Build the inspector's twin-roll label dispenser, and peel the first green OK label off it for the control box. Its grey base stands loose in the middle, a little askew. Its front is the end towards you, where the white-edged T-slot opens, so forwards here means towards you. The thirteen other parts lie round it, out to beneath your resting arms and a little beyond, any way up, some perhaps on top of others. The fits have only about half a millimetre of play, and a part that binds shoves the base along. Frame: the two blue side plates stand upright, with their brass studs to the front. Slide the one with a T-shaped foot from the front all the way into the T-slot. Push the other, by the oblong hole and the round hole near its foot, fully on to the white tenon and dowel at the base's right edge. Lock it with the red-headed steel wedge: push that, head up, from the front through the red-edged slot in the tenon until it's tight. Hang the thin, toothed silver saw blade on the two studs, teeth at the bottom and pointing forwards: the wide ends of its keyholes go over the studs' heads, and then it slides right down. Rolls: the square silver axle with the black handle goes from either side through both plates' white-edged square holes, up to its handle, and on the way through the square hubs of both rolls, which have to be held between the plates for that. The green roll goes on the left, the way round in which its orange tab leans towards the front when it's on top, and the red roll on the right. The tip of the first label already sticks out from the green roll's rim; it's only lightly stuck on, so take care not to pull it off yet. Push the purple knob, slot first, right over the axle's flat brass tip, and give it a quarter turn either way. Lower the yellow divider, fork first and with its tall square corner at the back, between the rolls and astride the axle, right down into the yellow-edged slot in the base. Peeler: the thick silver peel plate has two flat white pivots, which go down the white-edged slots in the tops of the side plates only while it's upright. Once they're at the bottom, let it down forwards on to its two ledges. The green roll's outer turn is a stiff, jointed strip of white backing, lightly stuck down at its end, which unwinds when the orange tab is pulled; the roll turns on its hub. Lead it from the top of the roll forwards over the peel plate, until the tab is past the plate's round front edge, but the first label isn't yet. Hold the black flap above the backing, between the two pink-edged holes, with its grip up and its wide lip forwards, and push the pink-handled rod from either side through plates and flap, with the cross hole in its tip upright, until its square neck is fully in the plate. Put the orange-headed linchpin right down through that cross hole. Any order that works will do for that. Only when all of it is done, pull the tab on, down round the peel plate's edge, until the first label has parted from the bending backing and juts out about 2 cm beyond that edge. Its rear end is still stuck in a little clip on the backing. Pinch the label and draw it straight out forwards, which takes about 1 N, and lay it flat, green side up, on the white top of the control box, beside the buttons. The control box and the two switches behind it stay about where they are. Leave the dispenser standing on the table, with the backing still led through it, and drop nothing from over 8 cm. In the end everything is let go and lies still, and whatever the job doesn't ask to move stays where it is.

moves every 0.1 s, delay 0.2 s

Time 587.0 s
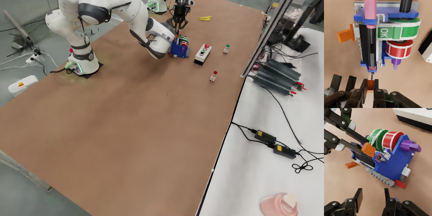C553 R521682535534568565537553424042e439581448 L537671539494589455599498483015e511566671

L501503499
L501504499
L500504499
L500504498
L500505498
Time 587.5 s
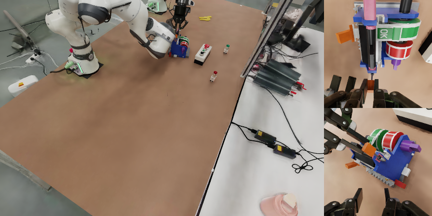C553 R521682535534568565537553424042e439581448 L537672539494589455599498483015e512566671

L501505498
L501505498
L501505497
L501504497
L501504497
L501504497
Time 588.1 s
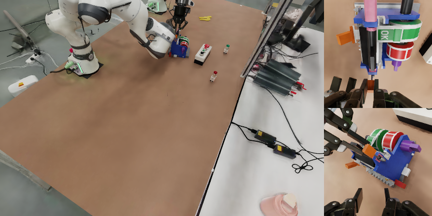C553 R521682535534568565537553424042e439581448 L537672539494589455599498483015e512566671

L501504497
L501503497
L501503497
L501503497
L501503497
L501503497
L501503498
L501503499
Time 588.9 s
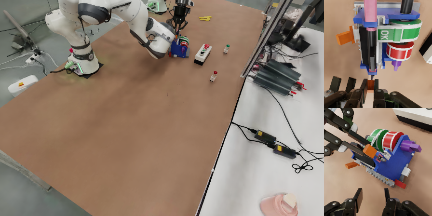C553 R521682535534568565537553424042e439581448 L537672539494589455599498483015e512566670

L501503500
L501498499
L500493499
L500491499
L500493501
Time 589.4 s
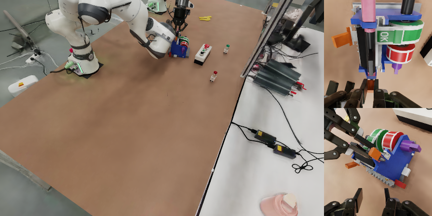C553 R521682535534568565537553424042e439581448 L537675538495589455599498483015e512568669

L500494502
L500495502
L500495503
L500496502
L500497502
L500499502
L500501502
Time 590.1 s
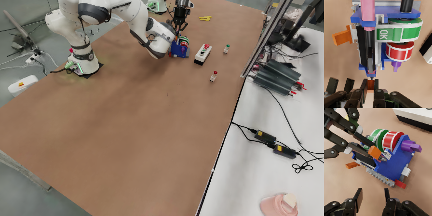C553 R521682535534568565537553424042e439581448 L537674538495589455599498483015e512567669

L500502502
L500502502
L500503502
L500504502
L500505502
L500506502
L500507502
L500508502
L500509502
L500509502
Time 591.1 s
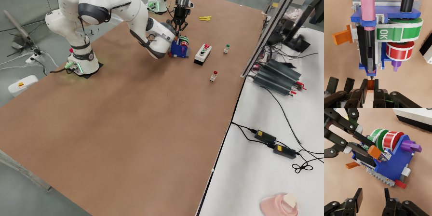C553 R521682535534568565537553424042e439581448 L537674538494589455599498484015e512567669

L500509502
L500509502
L500509502
L500509502
L500508501
L500506500
L499504499
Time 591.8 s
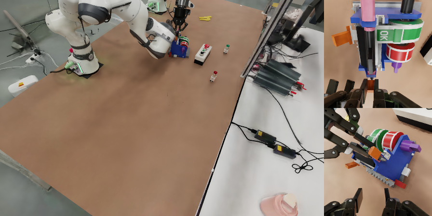C553 R521682535534568565537553424042e439581448 L537675538494589455599498483015e512568669

L499502499
hold
hold
hold
hold
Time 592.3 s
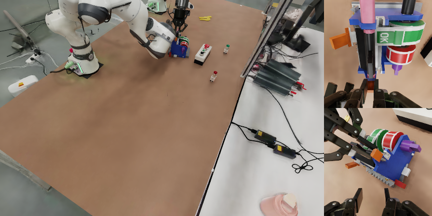C553 R521682535534568565537553424042e439581448 L537677538495589455599498483015e512568668

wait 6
L500498499500500501514
L500498499500500501514
L500499500500500501514
L500499500500500501506
hold
hold
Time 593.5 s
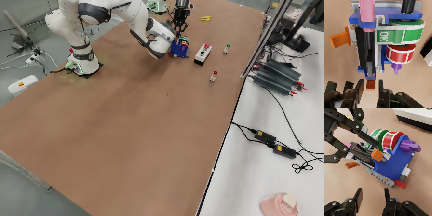C553 R521682535534568565537553424042e439581448 L537676538494589455599498484029e512568668

hold
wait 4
L500488503
L500476504
L503462511501501499500
L506451519
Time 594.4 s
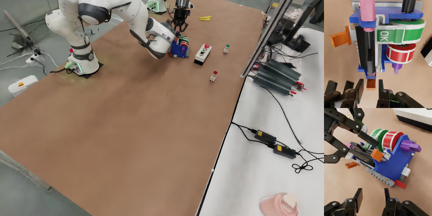C553 R521682535534568565537553424042e439581448 L537675538493589454599499483029e512567670

L514460533503504496500
L518473545504505494500
L520488551504506493500
L520502555505508493500
L520509556505509493500
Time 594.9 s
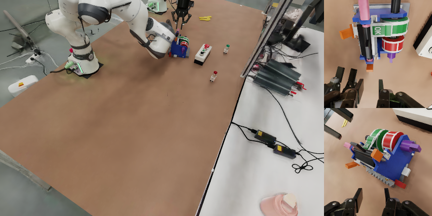C553 R521682535534568565537553424042e439581448 L541661544492589455598497478029e513561677

L521513557505509492500
L517510546505507493500
L518509546504507493500
L519509546504508493500
L521510550504509493500
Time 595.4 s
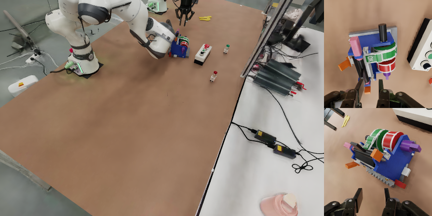C553 R521682535534568565537553424042e439581448 L548664559493591460595493468029e514556685

L518508543503507494500
L518507545503507494500
L519507546503508494500
L521509550504509493500
L517507542503507494500
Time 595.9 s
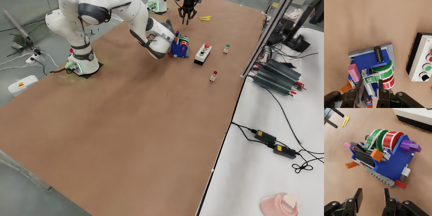C553 R521682535534568565537553424042e439581448 L555669573493593464590490457029e516554691

L517507544503507494500
L518507546503508494500
L520509550504509493500
L517506542503507494500
L517506543503508494500
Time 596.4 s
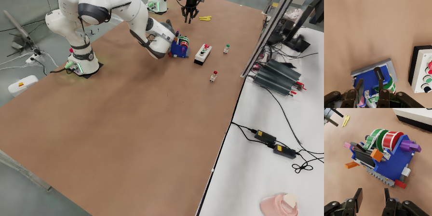C553 R521682535534568565537553424042e439581448 L561672585494594468585488449029e517552696

L517506544503509494500
L519508549503510494500
L515506541503507495500
L516506543503507495500
L516506544503508495500
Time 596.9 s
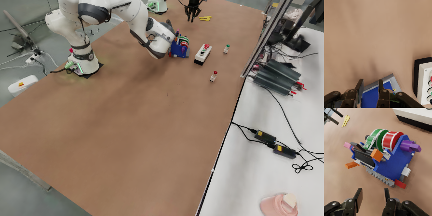C553 R521682535534568565537553424042e439581448 L568676599495596471579486440029e519551701

L518508548503510495500
L514506540502508496500
L515506542503508496500
L515506543503509495500
L517507547504510495500
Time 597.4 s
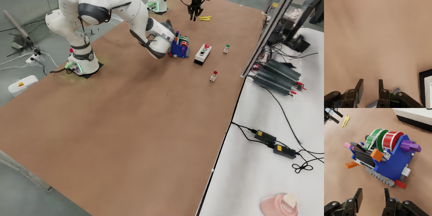C553 R521682535534568565537553424042e439581448 L575680612496597475571485431029e520550706

L513505540503508496500
L513505541503508496500
L514506543503509496500
L516508547503510496500
L512505539502508497500
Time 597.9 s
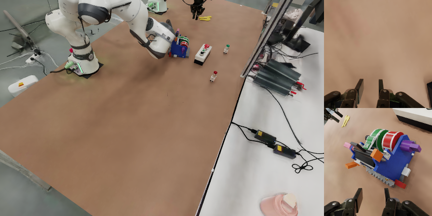C553 R521682535534568565537553424042e439581448 L581683624497598479564486424029e521549709

L512505540502508497500
L513506541503509496500
L515507545503510496500
L511505537503508496500
L512505538503508497500
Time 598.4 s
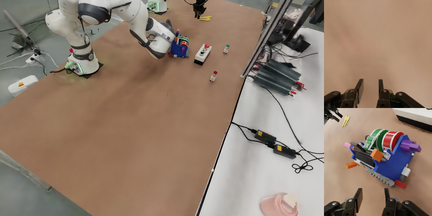C553 R521682535534568565537553424042e439581448 L588687638497598483555487417029e523549712

L513506539503509496500
L515507544503511496500
L512506537502509497500
L513506538502509497500
L514507539503509497500
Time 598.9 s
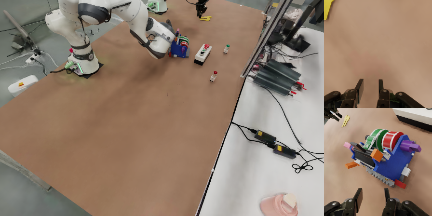C553 R521682535534568565537553424042e439581448 L594691651498599486545489412029e524549713

L516509543504510496500
L513508536503508497500
L514510537504508497500
L516511539504510496500
L518513542505510496500
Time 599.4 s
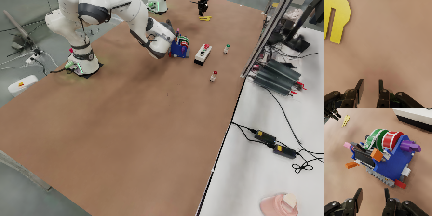C553 R521682535534568565537553424042e439581448 L600693665498599489535490407029e526549715

L521515546506511496500
L523517548507511496500
L520516540506509496500
L520516536506508496500
L519515532506507496500
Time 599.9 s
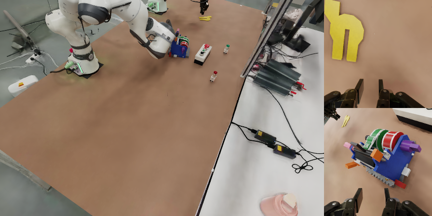C553 R521682535534568565537553424042e439581448 L605696678498600491524492403029e528549716

L518513528506507496500
L518512526506506497500
L517510522505505497500
L516509519505504497500
L515508517504503497500
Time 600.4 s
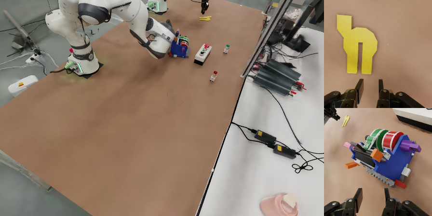C553 R521682535534568565537553424042e439581448 L609699687498600494516495401029e530550714

L513507514504502497500
L512507513503502497500
L512507513503502497500
L512507514503502497500
L512506513503501497500
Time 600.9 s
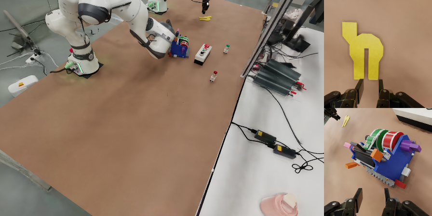C553 R521682535534568565537553424042e439581448 L611700691499600496512496401029e531551713

L511506510503501497500
L509505507503500498500
L508505506503500498500
L508505506502500498500
L507505505502500498500
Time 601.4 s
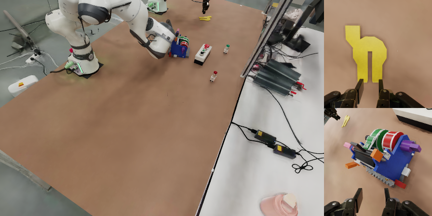C553 R521682535534568565537553424042e439581448 L612701692499600497511497401029e532551712

L507504505502500498500
L504503503
L502502500
L501500499
L500499498
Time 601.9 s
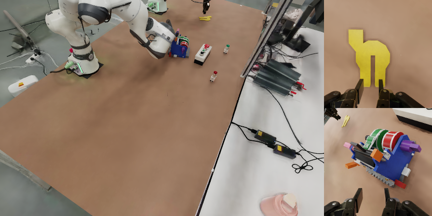C553 R521682535534568565537553424042e439581448 L614702694501600499511499401029e533552711

L499499498
hold
hold
hold
R498491495500500500490 L500504500500499499540
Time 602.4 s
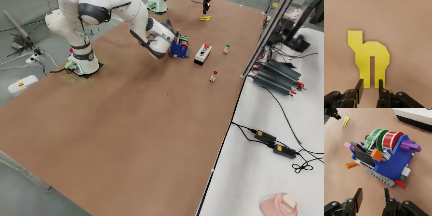C553 R521682535534568565537553424042e438581448 L614702694501600499511499401029e533552710

R495482491500500500490 L501509501501500498540
R493473486500500500490 L501516501502500498540
R491466482 L499522501502501498540
R490464479 L497526501502501499528
R488465478497501500500e473464517 L497527501502501500515
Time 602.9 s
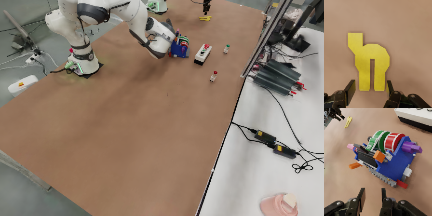C553 R520676533533566567538556426032e436579448 L615705694504600499512499401076e535553707

R487468480496501500500e474463521 L497525502
R485474482494500500500 L499521503
R485484484493500500500 L501515502
R486488486494500500500 L502511501
R486490487495500500500 L503509500
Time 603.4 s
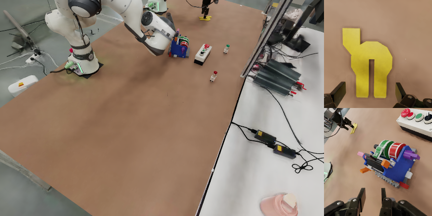C553 R520666528534565568537557427032e431574449 L614712694504600501512501401084e539556701

R486492488496500500500 L502508499
R487493489496500500500 L502507499
R488492490496500500500 L501507499
R488492491496500500500 L501506499
R487493490496500501500 L501506499
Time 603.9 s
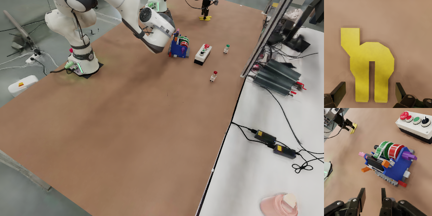C553 R519662526535565567538556426032e428570450 L615714694504600501512501401084e541558699

R487495491496500501500 L501506499
R488497492496500501500 L501505499
R490500494497499501500 L501504499
R489503495497499502500 L501503499
R490503496497499502500 L501503499
